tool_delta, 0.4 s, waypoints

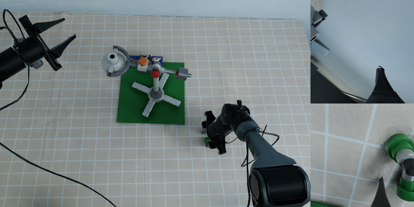R 185 909 260, -17 98 -3, 25 1 -97, 44. L -230 562 448, 73 8 68, -44 -70 56, 42. Camera 927, 0 92 40, 100 0 0

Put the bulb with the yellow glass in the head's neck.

R499503502499500498501 L500500500500500500501
